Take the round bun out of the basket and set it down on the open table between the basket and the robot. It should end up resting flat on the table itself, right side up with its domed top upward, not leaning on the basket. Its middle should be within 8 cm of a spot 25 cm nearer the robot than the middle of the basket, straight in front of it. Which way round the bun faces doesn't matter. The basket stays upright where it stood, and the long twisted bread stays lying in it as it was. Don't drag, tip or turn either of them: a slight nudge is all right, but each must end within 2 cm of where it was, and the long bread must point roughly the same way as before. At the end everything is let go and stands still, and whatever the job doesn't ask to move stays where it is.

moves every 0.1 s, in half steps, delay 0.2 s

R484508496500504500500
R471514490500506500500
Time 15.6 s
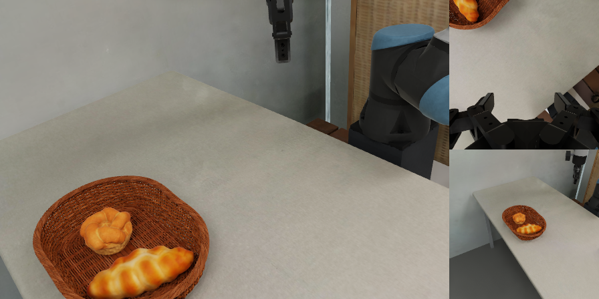C533 R515569419500600500508500600085

R434534479500520500500
R409546472500528500500
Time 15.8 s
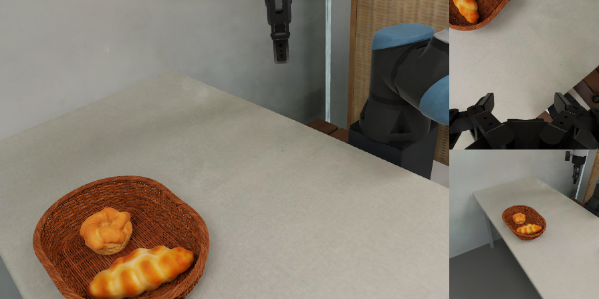C533 R512570419500600500511500599085

R380562462500544498500
R374566459500552498500
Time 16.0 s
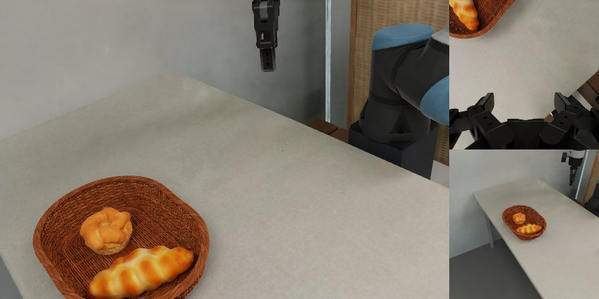C533 R504574416500600499519501598085

R370572459500562498500
R372574459500564500500
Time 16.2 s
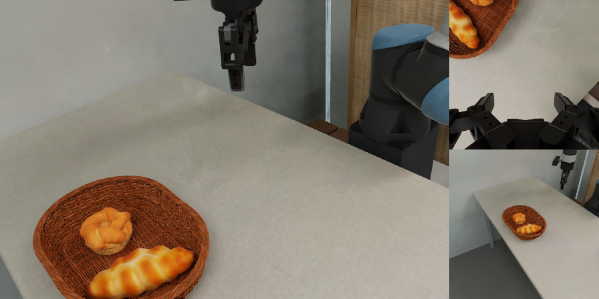C533 R492580413500600499534500594085

R372576459500566500500
R374578457500566498500
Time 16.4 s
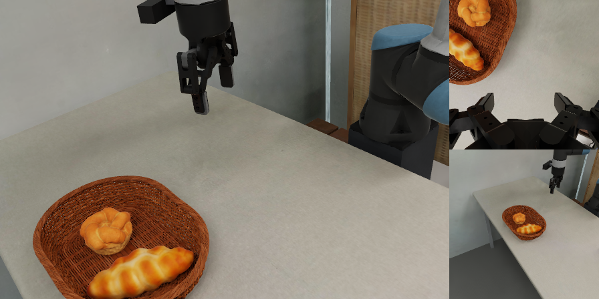C533 R480586409500600499553501585085

R376580460500564498500
R376584460500562498500
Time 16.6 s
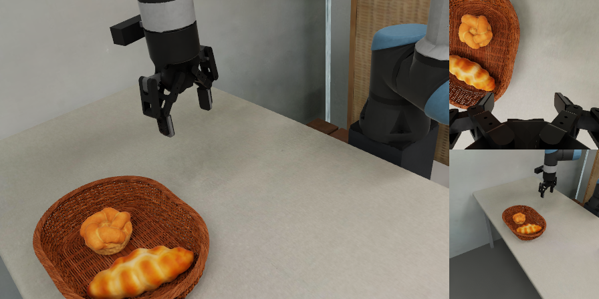C533 R469593406500600499570501572085

R380588460502554500500
R382592460502548498500
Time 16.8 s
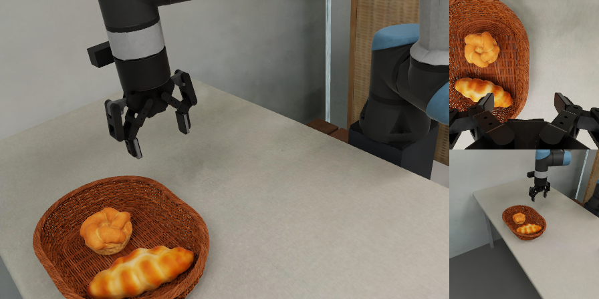C533 R457600402500600499583500556085

R396592464500532498500
R403592469500522498500
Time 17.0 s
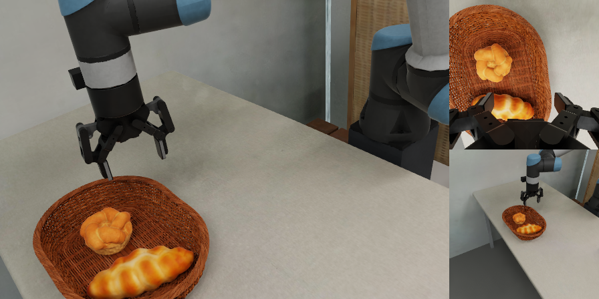C533 R446608398500600500591500542085

R434572477500508500500
R457552486
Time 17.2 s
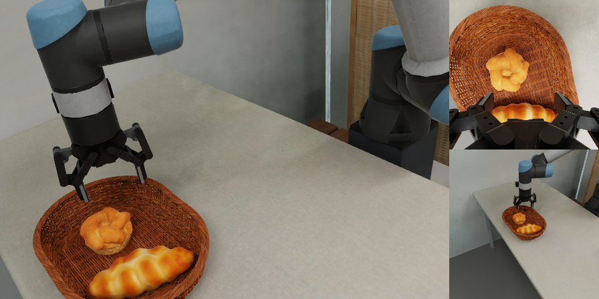C533 R436616395500600500594500535085

R485526492
R495514495
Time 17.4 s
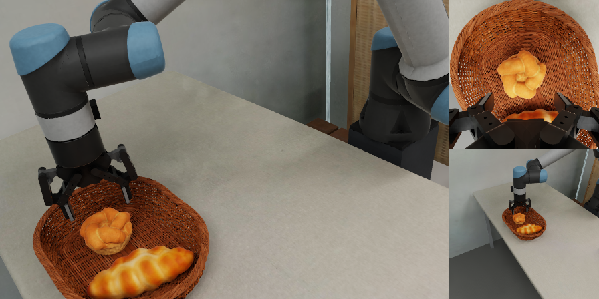C533 R432621394500600500594500533085

R502506498
R502504498
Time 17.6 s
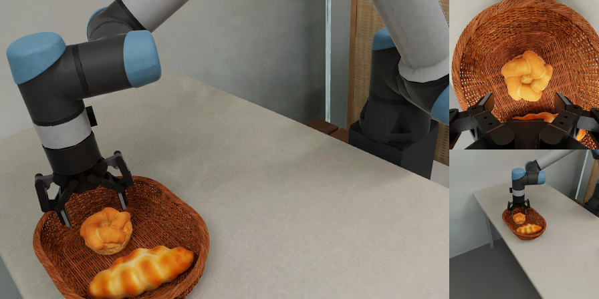C533 R431622394500600500594500533085

R502504498
R504504499
R502504500
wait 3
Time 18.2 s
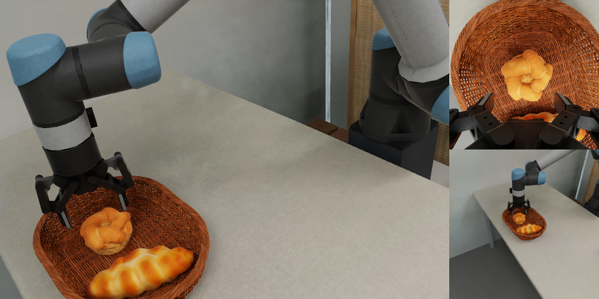C533 R431623394500600500594500534085

hold
R503510504500498500500
R507518509500496500500
R507534511500492500500
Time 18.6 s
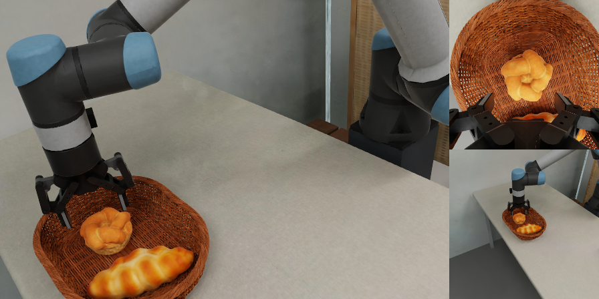C533 R431623394500600500594500534085

R503542508500492498500
R501542506
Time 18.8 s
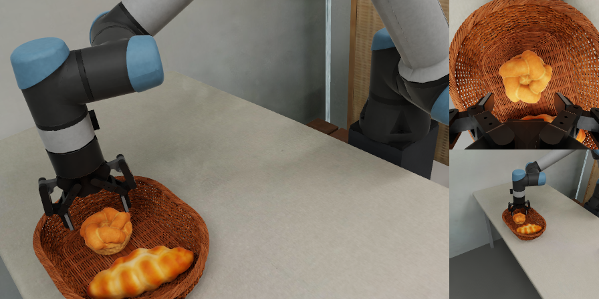C533 R432626394500600500593500536085

R501534504
R499530504
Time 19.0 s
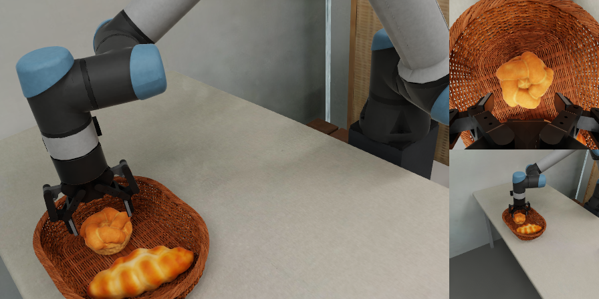C533 R432630395501600500592499538085

R499530504
R500528502
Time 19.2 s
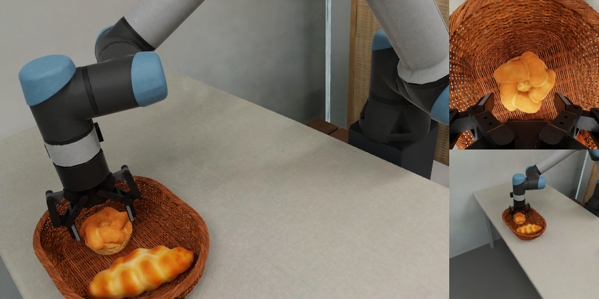C533 R432632395501600500592499538085

R501526504
R499512504500500500476
